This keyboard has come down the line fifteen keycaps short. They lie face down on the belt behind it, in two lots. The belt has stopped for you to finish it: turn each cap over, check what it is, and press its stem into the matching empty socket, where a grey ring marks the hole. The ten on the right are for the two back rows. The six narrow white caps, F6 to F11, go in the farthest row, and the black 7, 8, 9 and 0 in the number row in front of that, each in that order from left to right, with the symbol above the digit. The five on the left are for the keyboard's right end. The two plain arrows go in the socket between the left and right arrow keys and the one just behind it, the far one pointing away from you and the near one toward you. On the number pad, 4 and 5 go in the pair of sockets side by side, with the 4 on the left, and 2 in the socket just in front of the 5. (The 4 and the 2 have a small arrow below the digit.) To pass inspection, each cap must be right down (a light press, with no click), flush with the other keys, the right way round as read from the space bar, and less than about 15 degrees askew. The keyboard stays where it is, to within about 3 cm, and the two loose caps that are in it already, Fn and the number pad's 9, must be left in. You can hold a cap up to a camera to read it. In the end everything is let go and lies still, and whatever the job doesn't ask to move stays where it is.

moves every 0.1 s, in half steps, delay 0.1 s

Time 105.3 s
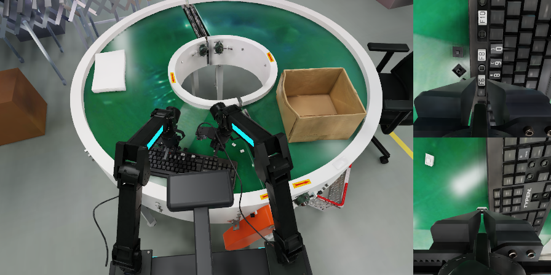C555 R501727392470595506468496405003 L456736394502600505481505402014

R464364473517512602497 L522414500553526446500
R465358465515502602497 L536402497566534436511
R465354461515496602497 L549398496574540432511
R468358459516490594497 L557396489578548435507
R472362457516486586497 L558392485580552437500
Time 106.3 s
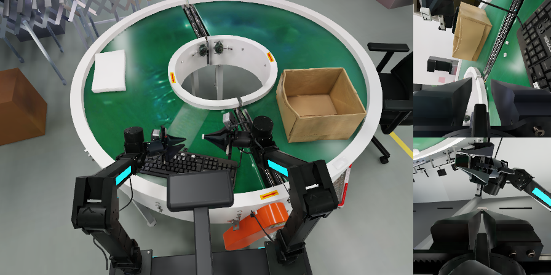C555 R490679374400498509491477403003 L473699384587524543489594468024

R492430473510490527497 L531428467554536477500
R495456484505494516497 L518452478533522487500
R497474492501498508497 L512474483516512495500
R498486498 L505488490508506499500
R498488502 L503492490506506501500
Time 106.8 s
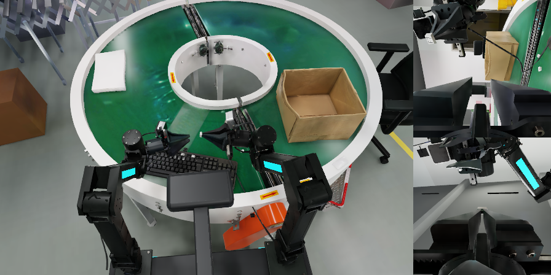C555 R489670370401484502501481402003 L477689380595501531500600495024

R498488502 L503492490506506501500
R498488502 L503492492506506501500
R500490502 L503492494506504501500
R500492502 L500492496
R500494502 L500494498
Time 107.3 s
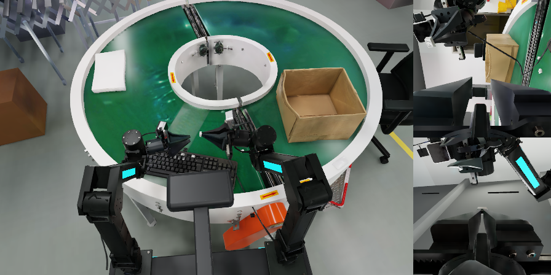C555 R489669370401483503500481402003 L477689379596501528500600496024

hold
hold
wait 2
R501514506504498496497 L506500503500504500500
R503528514509496493497 L512500503500508500500
R506552525513494487497 L520502504498514500500
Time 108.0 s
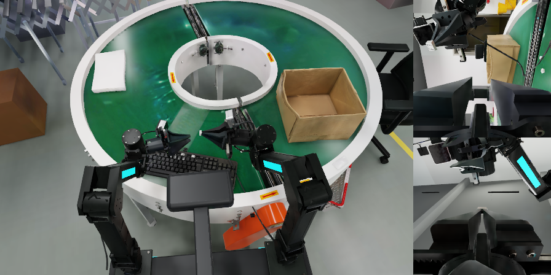C555 R489669371401484503500482402003 L478688380596500527500600499024

R507564529515492485497 L522504502498516500500
R506552521513492487497 L516504499496512500500
R505544516513492489497 L514506499496510500500
R501538514513494489497 L512504501496510500500
R501540514509494491497 L512504501496510500500
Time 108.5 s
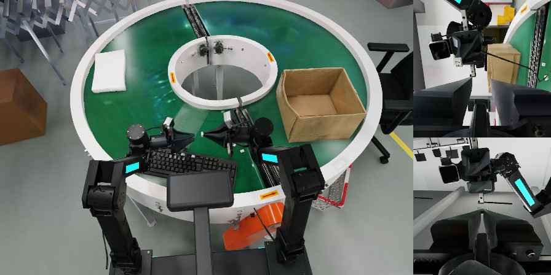C555 R490680377400493497503491400003 L482688380599500517500600500024

R501536512509494493497 L510504499496508500500
R503530508507496495497 L510504499496506500500
R504520504507496495497 L506504501
R500518502504496496497 L506504501496504500500
R496518502504496496497 L506506501496504502500
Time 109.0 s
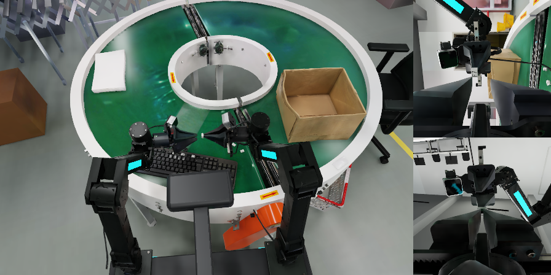C555 R490686380400498495505496400003 L484688380599500512500600500024

R492516503506496497497 L508506501496506502500
R490518503507494495497 L508506501496506500500
R494516501504496496497 L508506499
R498514498 L504506498
R498508496 L502504500
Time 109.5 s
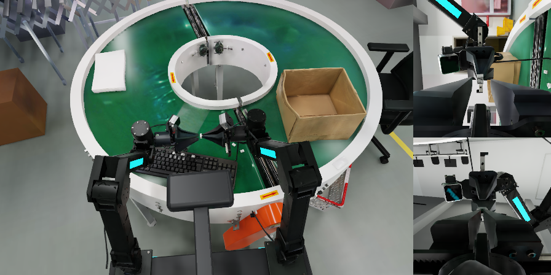C555 R488688381400501494506499400003 L485688380600500508500600500024

R500506496 L502504502
R500506496 L502506502
R500506498 L502506500
R500504498 L500504500
hold
hold
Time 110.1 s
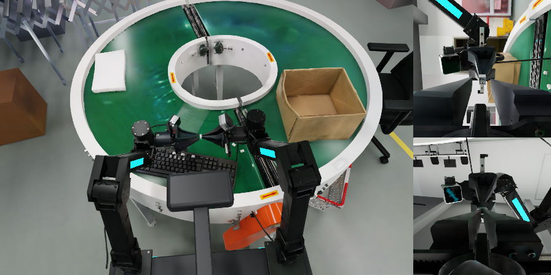C555 R488689381400501494506499400003 L485688380600500508500600499024

hold
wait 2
L504500500
L508500501502502500500
L510500501
L510498503
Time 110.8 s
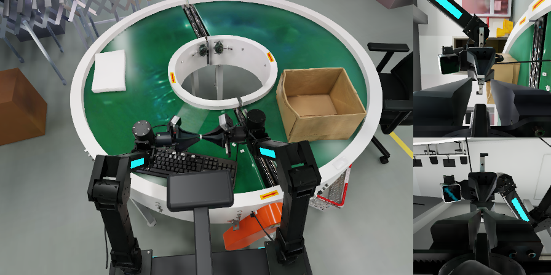C555 R488689381400501493507499400003 L486689380600500507500600497024

L506496503
L504496502
L502496502
L502496502
L502496502
L500496502
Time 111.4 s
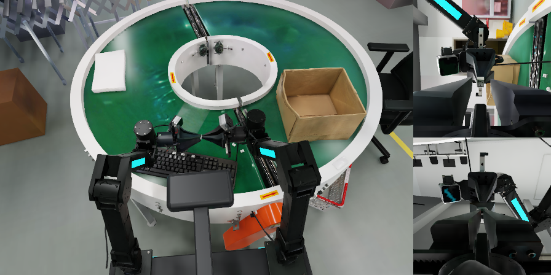C555 R488689381400501493507499400003 L487689380600500506500600497024

L500496502502498500476
L500498502502498500476
L500498502500500500488
L500500502500500500492
L500500500500500500492
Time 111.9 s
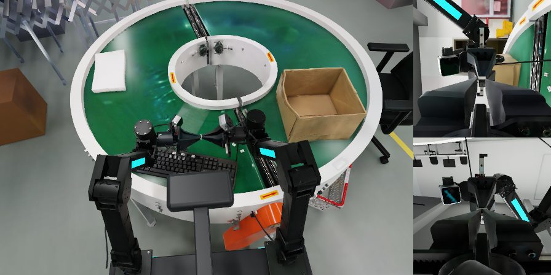C555 R488689381400501493507499400003 L487688380600500506500600499009

L500500500500500500492
R500500498500500500514
R500500500500500500507
hold
hold
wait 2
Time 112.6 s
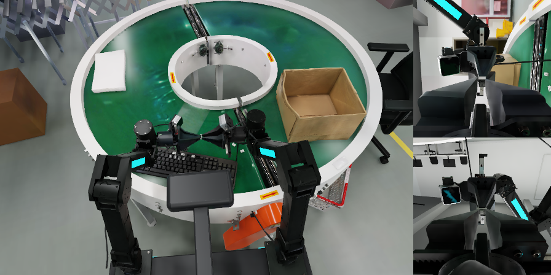C555 R488689381400501493507499400010 L487688380600500507500600499009

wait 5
R516502503496502498500 L490504501496496500492
R530506507494506495500 L480508502492492501492
R541516516477524488500 L471520509477482506492
R542528522462540481500 L467528515467470511492
R545544534446556473500 L462548521454460520492
R548556542439564468500 L458560522445456527492
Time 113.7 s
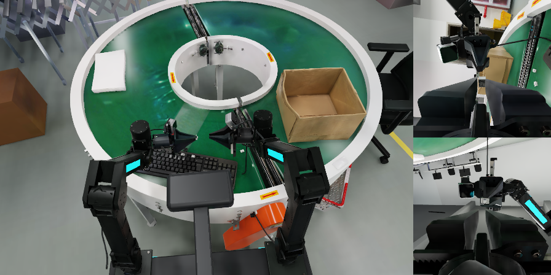C555 R496692384401510510489483402010 L482692382598507519497598483009

R548564544433568468500 L458568522443454533492
R546566542431570468500 L458568522444454537492
R546566542431570468500 L460566523448456542492
R544564542433570468500 L460566521448458546492
R545564540435570468500 L462568517448462548492
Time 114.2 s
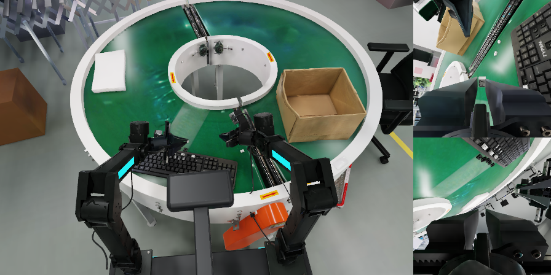C555 R506705393423548543436451441010 L473706388578546541485578440009

R545568536433570468500 L461570515445462549492
R545572532433570466500 L461574511445464553492
R546572528433570466500 L461574507447468557492
R544574522433572466500 L464574503449472560492
R545576518431572466500 L464574501448474562492
